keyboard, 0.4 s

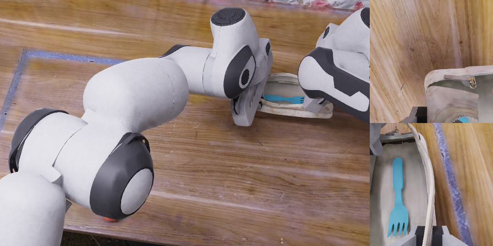R 301 1021 649, -24 97 10, 29 -3 96, 5. L 177 1026 599, 33 93 -15, 34 3 94, 5. Camera 1112, 0 88 47, 100 0 0

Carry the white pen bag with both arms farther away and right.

R> d43 f3 w16 q10 x5 L> d54 f3 s4 q10 x3
